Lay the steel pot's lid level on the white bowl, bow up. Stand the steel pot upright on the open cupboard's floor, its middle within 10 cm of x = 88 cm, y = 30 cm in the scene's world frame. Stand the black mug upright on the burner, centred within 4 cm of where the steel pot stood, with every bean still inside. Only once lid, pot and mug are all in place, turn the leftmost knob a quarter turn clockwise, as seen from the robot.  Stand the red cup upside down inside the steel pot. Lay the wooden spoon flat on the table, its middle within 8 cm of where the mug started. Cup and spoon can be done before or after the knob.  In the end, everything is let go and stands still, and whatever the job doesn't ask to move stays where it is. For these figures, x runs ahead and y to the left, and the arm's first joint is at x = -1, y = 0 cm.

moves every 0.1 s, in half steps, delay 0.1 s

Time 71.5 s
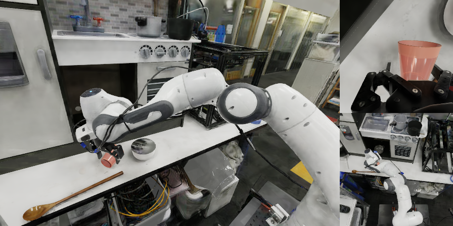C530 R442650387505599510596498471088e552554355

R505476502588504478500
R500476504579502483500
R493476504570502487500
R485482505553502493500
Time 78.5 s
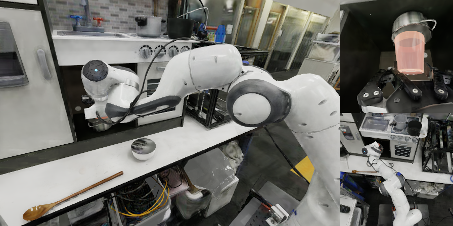C530 R423598427472567569408501462061e552540343

R479496502
R481488503
R486478507
R493476508
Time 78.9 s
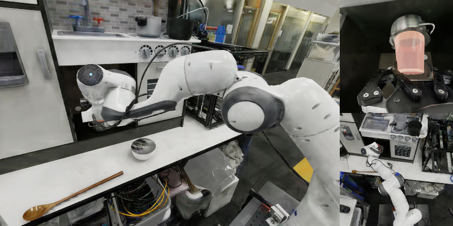C530 R421600426474566570407502463061e550544343

R498480505
R501490502
hold
R504504498
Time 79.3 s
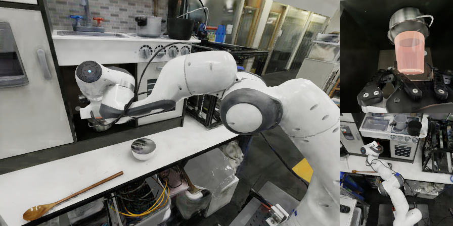C530 R420597428473565571407501464061e550545343

R504504498
R504504498
R504504498
R504504498
R504504498
R504502498
R504502498
R504502498
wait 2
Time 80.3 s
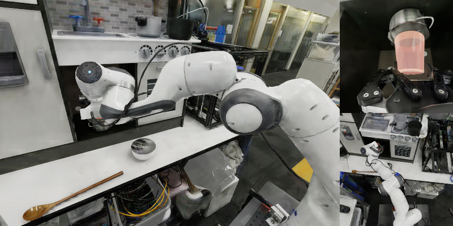C530 R420598428473565571407501464061e550545343

R502496499
R502496499
R502496499
R499500503
R496506509
R489520519
R482532527
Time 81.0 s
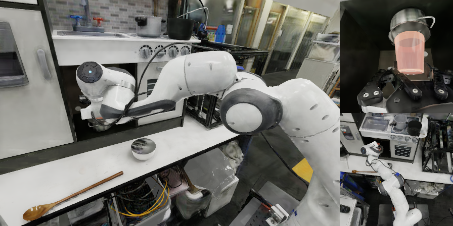C530 R420598428473565571407501464061e550545343

R478554527
R473568523
R472574516
R472574512503498505490
